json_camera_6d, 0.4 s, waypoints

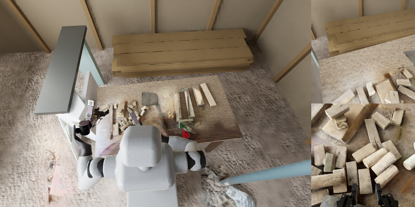R -168 166 1333, -36 -19 91, 86 -44 24, 32. L -405 50 1247, 17 -42 89, 98 18 -10, 71. Camera 1279, -1 -49 -87
{"right": {"position": [-0.168, 0.166, 1.333], "rotation": [-0.356, -0.877, -0.323, 0.864, -0.440, 0.243], "gripper": 0.032}, "left": {"position": [-0.405, 0.050, 1.247], "rotation": [0.117, -0.888, -0.446, 0.978, 0.181, -0.105], "gripper": 0.071}}

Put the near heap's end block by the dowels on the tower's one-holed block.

{"right": {"position": [-0.170, 0.170, 1.343], "rotation": [-0.356, -0.878, -0.321, 0.864, -0.440, 0.245], "gripper": 0.031}, "left": {"position": [-0.405, 0.050, 1.247], "rotation": [0.117, -0.888, -0.446, 0.978, 0.181, -0.105], "gripper": 0.071}}
